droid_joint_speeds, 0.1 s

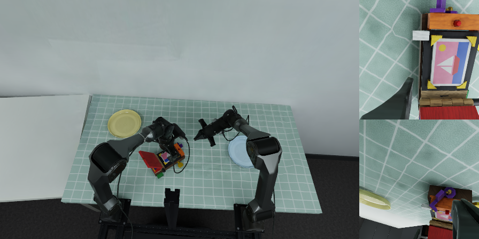R joints 16 117 -76 48 59 42, 340 -56 77, -13 62 -77, -86 -46 -22, 0. L joints -38 101 -69 -3 61 14, 254 87 99, -3 -4 -100, -80 -60 4, 99. Camera -141 30 1025, 53 1 -85, 6 -100 3

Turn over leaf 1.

[0.00, 0.00, 0.00, 0.00, 0.00, 0.00, 1.00, -0.05, 0.08, 0.04, 0.04, -0.03, -0.07, 0.00]
